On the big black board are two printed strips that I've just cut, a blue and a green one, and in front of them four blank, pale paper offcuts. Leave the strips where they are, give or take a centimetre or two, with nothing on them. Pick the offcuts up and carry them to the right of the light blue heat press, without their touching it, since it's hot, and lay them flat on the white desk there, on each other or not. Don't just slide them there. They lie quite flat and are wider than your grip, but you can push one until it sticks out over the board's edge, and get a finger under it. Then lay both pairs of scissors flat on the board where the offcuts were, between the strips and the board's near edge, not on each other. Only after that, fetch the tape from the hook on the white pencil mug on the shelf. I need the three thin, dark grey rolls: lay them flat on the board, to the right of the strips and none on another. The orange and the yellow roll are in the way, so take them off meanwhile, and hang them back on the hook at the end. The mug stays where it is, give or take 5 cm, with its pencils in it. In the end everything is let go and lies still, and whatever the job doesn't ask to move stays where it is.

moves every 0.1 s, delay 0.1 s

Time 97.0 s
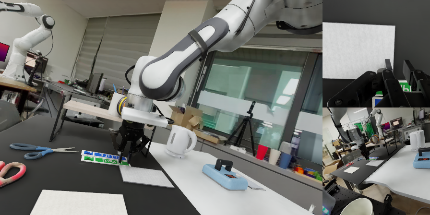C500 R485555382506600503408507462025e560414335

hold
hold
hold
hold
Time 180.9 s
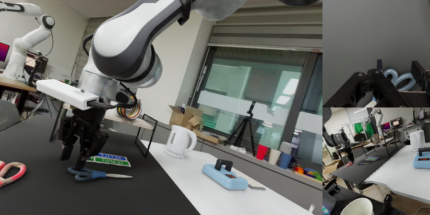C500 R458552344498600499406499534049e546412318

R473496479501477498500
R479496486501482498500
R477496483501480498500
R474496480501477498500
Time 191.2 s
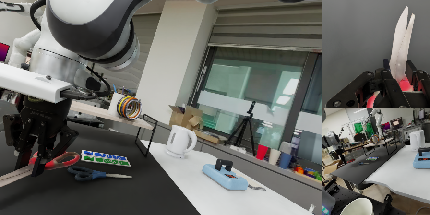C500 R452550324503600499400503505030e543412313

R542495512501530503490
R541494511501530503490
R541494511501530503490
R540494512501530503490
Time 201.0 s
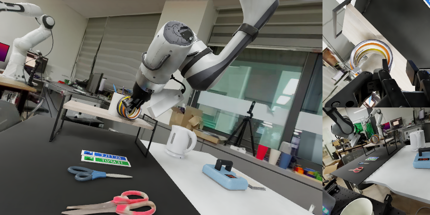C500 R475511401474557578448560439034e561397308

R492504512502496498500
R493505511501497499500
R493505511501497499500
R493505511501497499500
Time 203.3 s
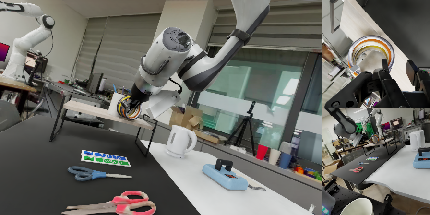C500 R472512405471556577451561438034e558399310

R502500499
hold
hold
hold
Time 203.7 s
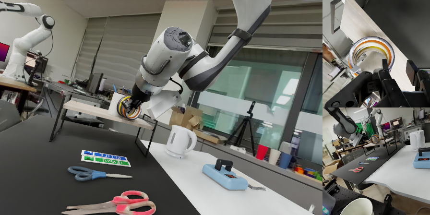C500 R473512404471556577451561437034e559399309

hold
R498504505
R496507510
R493513516
R490517521
R489518521
R488519521
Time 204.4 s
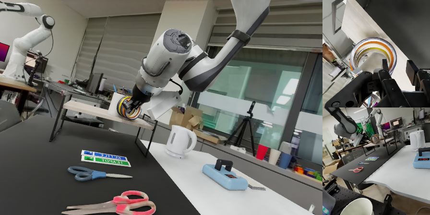C500 R473513406472556578451562438034e558400310

R487519520
R487518519
R487517518
R488516517
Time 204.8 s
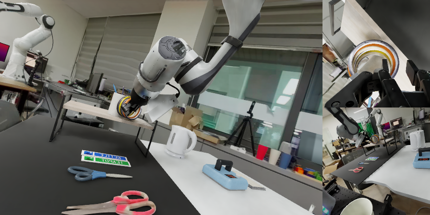C500 R472516410472555578451562439034e555402312

R489515516
R489515515
R489515514
R490514512
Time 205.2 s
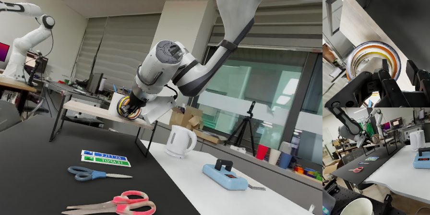C500 R471518413472555579451562439034e553404314

R491512509
R492511508
R492510507
R493509506
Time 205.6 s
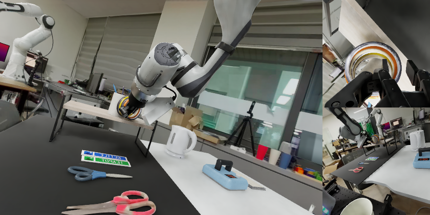C500 R470518414472555579451562439034e552406315

R493509506
R494509505499499500466
R495507504500500500466
R496504501500500500469
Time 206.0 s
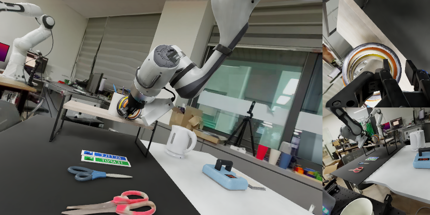C500 R469520415472556578452562438026e551407316

R497501500500500500478
R499498499500500500487
R501498499500500500494
R502498499500500500494
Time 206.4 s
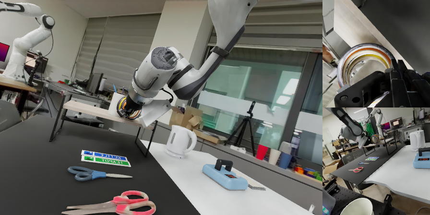C500 R468521416471556578452562438006e550408317

R502498499500500500494
R502498499
R502498499
R501498498
R501498498
R501498498
R502498499
R502498499
R502498499
R502498499
R502499499
R502500499
hold
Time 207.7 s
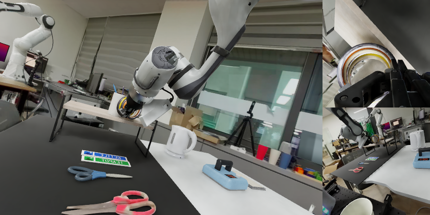C500 R468521416471556578452562438006e550408317

hold
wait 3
R500494500
R500488500
R500482500
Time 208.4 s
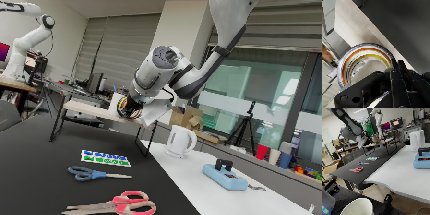C500 R468520416471556578452562438006e551407317

R501480500
R510484493
R520490486
R531495478
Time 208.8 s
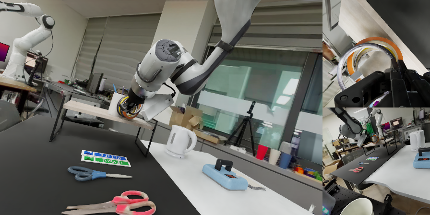C500 R468515415470555578451561438006e553405315

R538496473
R542494470
R534493478
R530498488500499492494
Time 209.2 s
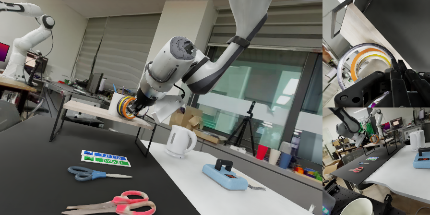C500 R478515407470558576453561436006e559400312

R526505497498496485494
R523511505496493479494
R520516508494492477494
R517518510494491476494
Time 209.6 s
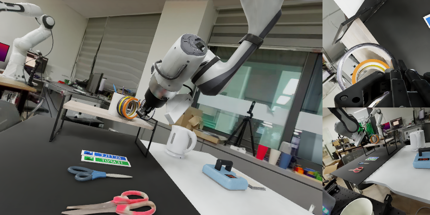C500 R486517405475563573465564432006e563397310

R515521511494491475494
R514525511493490474494
R513527511493490474494
R513527511492490474494
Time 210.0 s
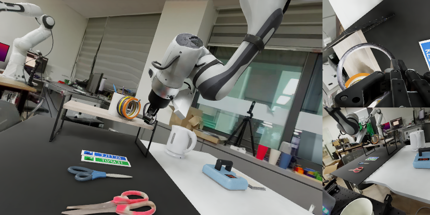C500 R492520407485573567487566426006e563398312

R515527512493490474494
R517526514493490474494
R517526514493490474494
R516526514493491474494
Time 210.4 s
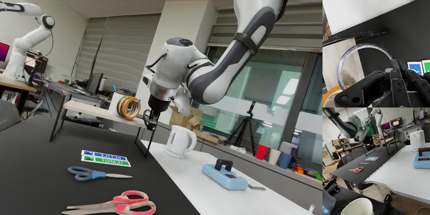C500 R497526409497579561511561421006e561400314

R514526515493491474494
R513526515493491474494
R512527516492491474494
R512527516492491474494
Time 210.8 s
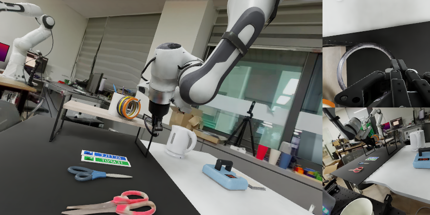C500 R503531411512582556534550420006e558402317

R512527516492491474494
R512528515492491474494
R512528515491492474494
R512528514491492474494
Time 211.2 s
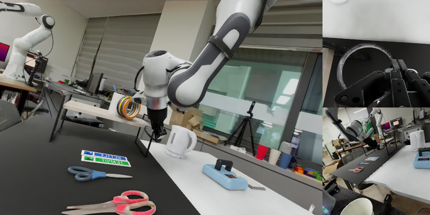C500 R508537414527580554553534422006e554406320

R511528514491492474494
R510530514491492475494
R510531513491493476494
R506535511493495482494
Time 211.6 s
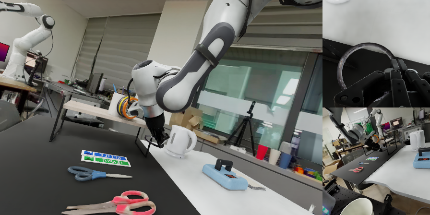C500 R514542417542575552567514427006e549413324

R503537508495497487494
R499538506497499492494
R498534505498500494494
R497528505499501496494
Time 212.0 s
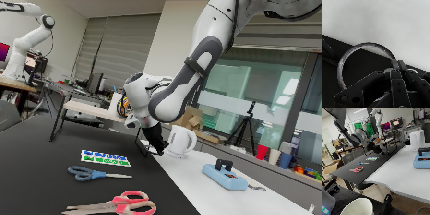C500 R516551418548572551571503429006e545419327

R496524505499501497494
R496520505
R496519504
R497517504
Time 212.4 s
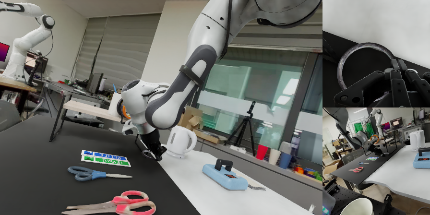C500 R516556419549571550571501429006e543423329

R497517503
R497517503
R496517503
R496517503
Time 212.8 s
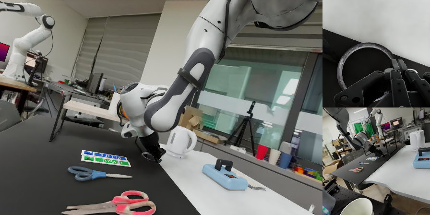C500 R516558419550571550571500430006e542425329

R496515503
R496513503
R496511503
R496510503
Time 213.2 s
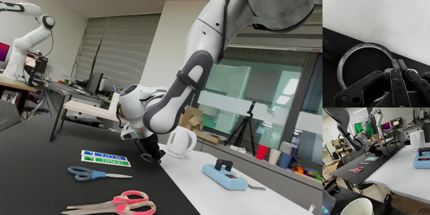C500 R516559419550571550571500430006e541426330

R497509502501502500528
R498507501500502500528
R499504500500501499526
R500501499500501499517
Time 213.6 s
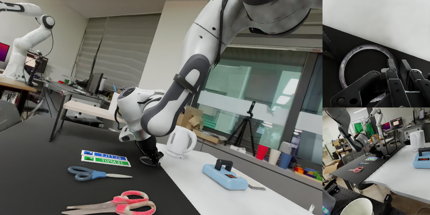C500 R515562420550571550570500429021e540429331

R501498499500500499508
R502497498
R502497499
R502497499
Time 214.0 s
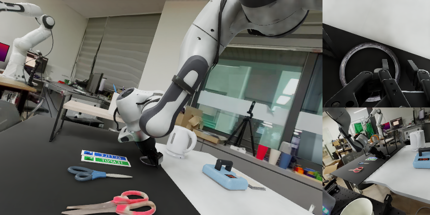C500 R514563420550571550570500429034e540430331

R502497499
R502497499
R501497499
R501498499
R501498499
R501498499
R501498499
R501498499
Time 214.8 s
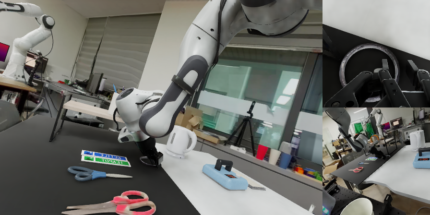C500 R515562420551570550570500429034e540430331

R501498498
R501499498
R501499498
hold
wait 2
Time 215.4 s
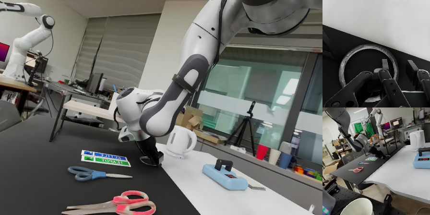C500 R515562420551570550570500429034e540429330

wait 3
R500492500
R500484500
R497467499501502503500
R495452498502503506500
